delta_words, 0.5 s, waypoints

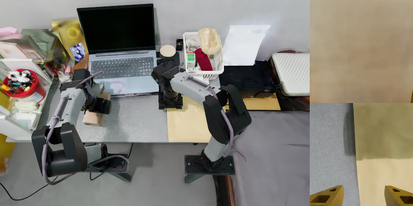R 51 783 380, 1 100 2, 100 -1 -1, 43. L -280 768 371, -2 98 18, 99 4 -12, 80. Camera 857, -2 89 46, 100 2 0

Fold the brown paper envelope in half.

R right 1 down 8 near 10 tipnear 2 close 1 L left 12 up 5 away 2 tipaway 1 cw 2 tipright 3 close 10
